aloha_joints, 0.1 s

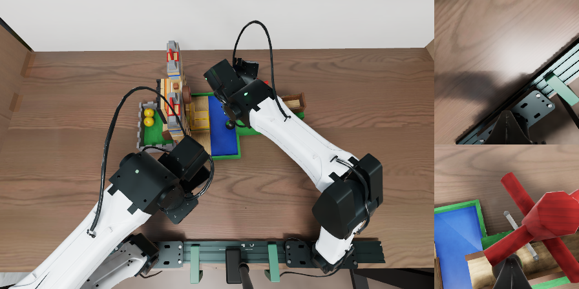R joints 38 114 101 -51 32 39, 433 -37 195, 61 -21 -76, -20 -97 10, 0. L joints -41 69 68 -89 0 6, 132 141 215, 0 0 -100, -71 -70 0, 0. Camera 60 37 806, 34 2 -94, 0 -100 -2
[-0.710, 1.208, 1.187, -1.557, -0.001, 0.102, 0.00, 0.658, 1.987, 1.760, -0.896, 0.563, 0.679, 0.00]

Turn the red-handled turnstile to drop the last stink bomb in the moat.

[-0.710, 1.208, 1.187, -1.557, -0.001, 0.102, 0.00, 0.646, 2.091, 1.902, -0.926, 0.550, 0.665, 0.00]
